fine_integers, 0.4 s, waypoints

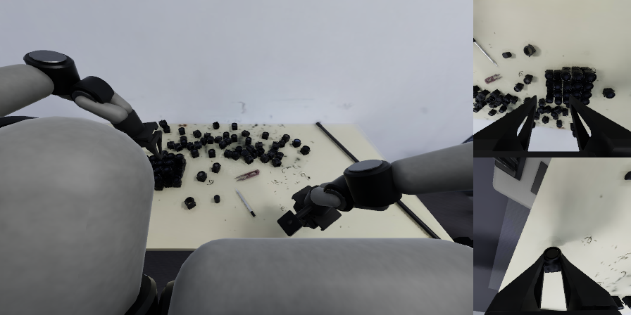R 266 -137 41, 1 -1 -100, 85 52 0, 25. L 397 307 170, 0 -11 -99, 0 99 -11, 54. Base. Camera 64 62 510, 69 0 -72, 0 -100 0
26627,-13671,4081,15321,27273,-123,2494,39724,30706,17029,18,31325,-1767,5419,0,0,0

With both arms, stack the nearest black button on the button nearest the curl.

28705,-11187,11826,18451,28666,5346,2111,39560,22244,16892,-29,30317,-8124,5468,-3,-3,-4
